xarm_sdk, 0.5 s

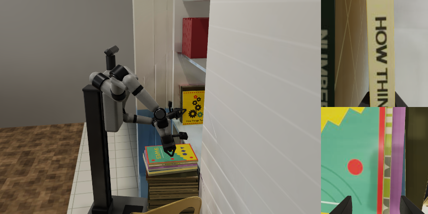R 412 -381 119, 20 25 -95, 27 -94 -20, 38. L 459 285 123, 90 28 34, 27 -96 7, 15. Camera 523 -1743 883, -12 93 -34, 99 12 0
right.set_servo_cartesian([412.1, -381.2, 119.5, -168.3, -14.7, 13.1])
right.set_gripper_position(359)
left.set_servo_cartesian([458.6, 285.3, 122.7, 11.2, -69.9, -174.7])
left.set_gripper_position(141)

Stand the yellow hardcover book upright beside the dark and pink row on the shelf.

right.set_servo_cartesian([417.6, -379.5, 105.8, -168.5, -14.4, 12.6])
right.set_gripper_position(361)
left.set_servo_cartesian([457.9, 283.2, 119.3, 11.8, -70.2, -175.3])
left.set_gripper_position(241)
